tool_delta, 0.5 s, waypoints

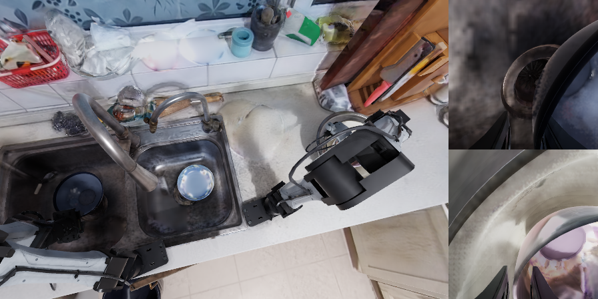R 438 665 243, 9 99 6, 86 -11 49, 22. L -459 852 49, -3 94 33, -20 -33 92, 29. Camera 907, 7 93 36, 100 -7 0

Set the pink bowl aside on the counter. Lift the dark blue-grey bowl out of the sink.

R500498490500500500478 L506516488496502503471
